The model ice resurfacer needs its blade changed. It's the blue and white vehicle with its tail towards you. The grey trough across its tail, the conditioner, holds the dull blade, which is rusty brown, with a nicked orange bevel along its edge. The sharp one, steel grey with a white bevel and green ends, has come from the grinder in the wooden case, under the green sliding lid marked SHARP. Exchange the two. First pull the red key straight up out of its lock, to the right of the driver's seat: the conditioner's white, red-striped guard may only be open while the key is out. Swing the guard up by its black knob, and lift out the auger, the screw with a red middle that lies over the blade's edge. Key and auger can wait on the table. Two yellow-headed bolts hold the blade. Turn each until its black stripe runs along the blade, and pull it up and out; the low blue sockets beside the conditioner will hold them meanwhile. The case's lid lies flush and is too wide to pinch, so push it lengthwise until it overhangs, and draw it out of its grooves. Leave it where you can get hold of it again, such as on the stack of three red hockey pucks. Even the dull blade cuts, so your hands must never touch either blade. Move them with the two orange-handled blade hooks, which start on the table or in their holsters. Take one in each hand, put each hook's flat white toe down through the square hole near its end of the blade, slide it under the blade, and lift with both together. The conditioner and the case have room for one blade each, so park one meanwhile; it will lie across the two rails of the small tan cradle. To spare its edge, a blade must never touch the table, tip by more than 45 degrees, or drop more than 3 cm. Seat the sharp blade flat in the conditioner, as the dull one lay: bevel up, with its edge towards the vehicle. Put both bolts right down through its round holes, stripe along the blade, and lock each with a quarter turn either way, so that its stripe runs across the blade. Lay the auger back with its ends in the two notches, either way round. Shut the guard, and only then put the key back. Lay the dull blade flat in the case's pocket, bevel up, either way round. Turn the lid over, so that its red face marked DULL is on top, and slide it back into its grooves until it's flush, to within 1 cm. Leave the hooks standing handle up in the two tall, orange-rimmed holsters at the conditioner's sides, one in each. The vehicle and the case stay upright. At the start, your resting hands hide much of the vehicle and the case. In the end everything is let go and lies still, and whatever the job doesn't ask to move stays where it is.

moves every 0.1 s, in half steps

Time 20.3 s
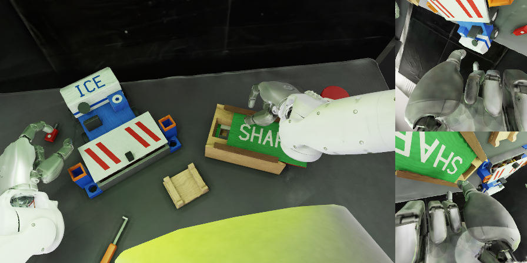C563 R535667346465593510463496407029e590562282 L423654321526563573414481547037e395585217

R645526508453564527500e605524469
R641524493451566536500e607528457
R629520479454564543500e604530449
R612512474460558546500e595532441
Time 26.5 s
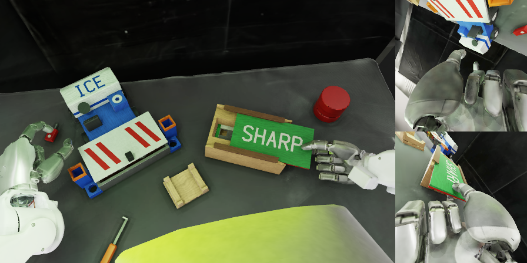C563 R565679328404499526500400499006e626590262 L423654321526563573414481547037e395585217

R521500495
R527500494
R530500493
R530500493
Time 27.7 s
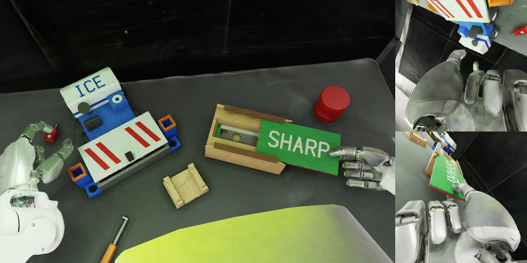C563 R582679323404499526501400499007e630589256 L423654321526563573414481547037e395585217

R530500493
R530500493
R530502493
R530502493
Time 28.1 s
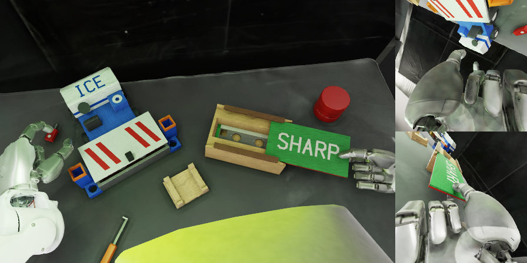C563 R588679322404499526501400499007e631589254 L423654321526563573414481547037e395585217

R530502493
R530502493
R530502493
R528500492
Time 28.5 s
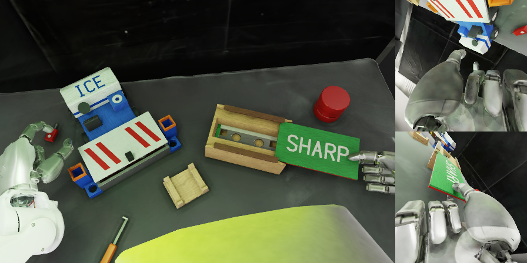C563 R593679321404499526501400499007e632589253 L423654321526563573414481547037e395585217

R526500492
R519502495
R513490496
R511476498
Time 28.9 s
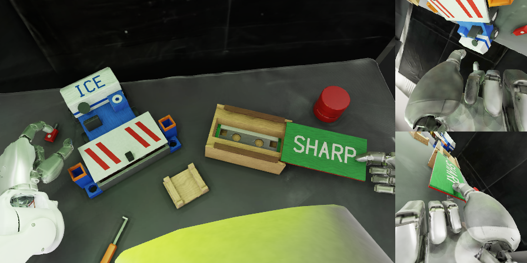C563 R597677320404499526500400499007e633588250 L423654321526563573414481547037e395585217

R506456499
R504440499
R504464501
R502492500
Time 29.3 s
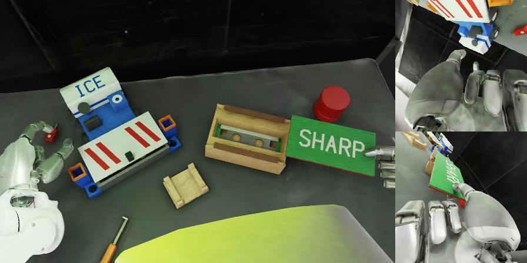C563 R597669320404499526500400499007e637585244 L423654321526563573414481547037e395585217

hold
hold
hold
R499498506503500496496e500500498
R492492523510496488496e500500500
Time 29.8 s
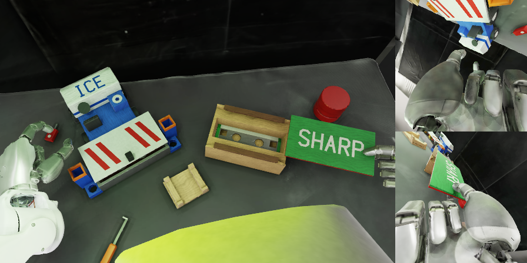C563 R597669321403502526497400497007e637585243 L423654321526563573414481547037e395585217

R486482546522494479496e500502502
R483470564533492471496e499502504
R485456579540492466496e499500504
R487440589546494465496e499502504
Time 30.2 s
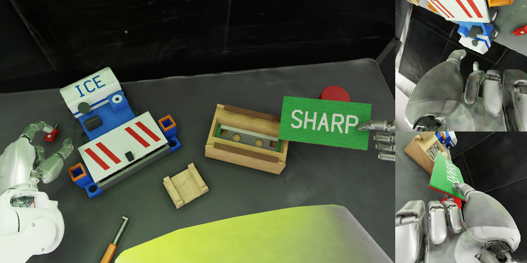C563 R594661336404518523476408470007e636585244 L423654321526563573414481547037e395585217

R488428585548496466496e500502502
R491426576545500471496e500500502
R496434560538500478496e500500502
R498458534522500488496e500500502
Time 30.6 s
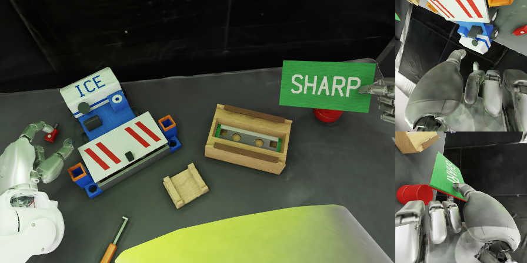C563 R592646351409529529459428444007e636586244 L423654321526563573414481547037e395585217

R498484512507500495496e500500500
hold
hold
hold
